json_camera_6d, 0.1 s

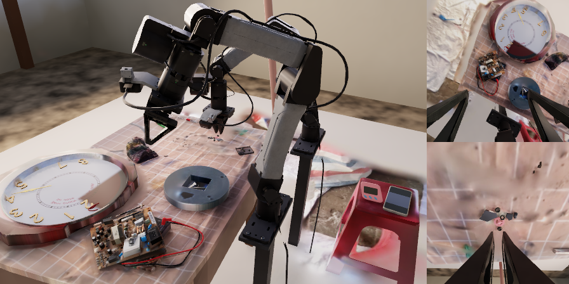R 21 -44 1320, 1 87 50, -89 -21 39, 16. L -129 -33 760, -45 77 45, -2 -51 86, 98. Camera 644, -1 -87 -50
{"right": {"position": [0.021, -0.044, 1.320], "rotation": [-0.447, 0.448, -0.774, -0.894, -0.212, 0.394], "gripper": 0.016}, "left": {"position": [-0.129, -0.033, 0.760], "rotation": [-0.892, -0.378, -0.248, -0.023, -0.510, 0.860], "gripper": 0.098}}

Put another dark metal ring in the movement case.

{"right": {"position": [0.017, -0.035, 1.327], "rotation": [-0.447, 0.443, -0.777, -0.894, -0.224, 0.387], "gripper": 0.015}, "left": {"position": [-0.129, -0.033, 0.760], "rotation": [-0.892, -0.378, -0.247, -0.022, -0.510, 0.860], "gripper": 0.098}}
